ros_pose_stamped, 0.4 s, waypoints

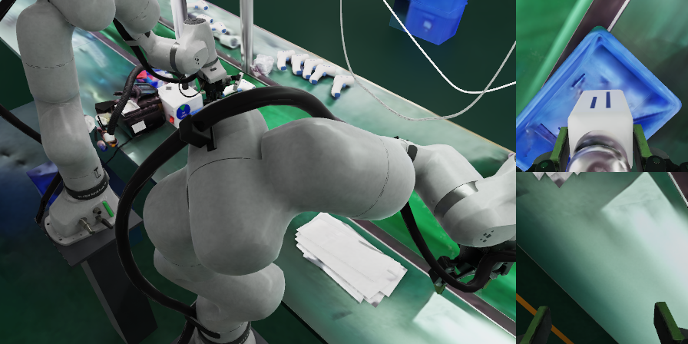R 358 -636 262, -1 0 -100, 80 -60 -1, 86. L 510 305 122, 9 -11 -99, -83 -56 -2, 53. Camera -255 -660 1040, 50 50 -71, 71 -71 1
right_pose: {position: {x: 0.3575, y: -0.6357, z: 0.2617}, orientation: {x: -0.894, y: -0.448, z: 0.006, w: 0.004}}
right_gripper: {position: 0.0856}
left_pose: {position: {x: 0.5104, y: 0.3055, z: 0.1224}, orientation: {x: 0.882, y: -0.466, z: 0.067, w: 0.025}}
left_gripper: {position: 0.0531}

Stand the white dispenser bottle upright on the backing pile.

left_pose: {position: {x: 0.4958, y: 0.2365, z: 0.2339}, orientation: {x: 0.885, y: -0.458, z: 0.076, w: 0.027}}
left_gripper: {position: 0.0136}
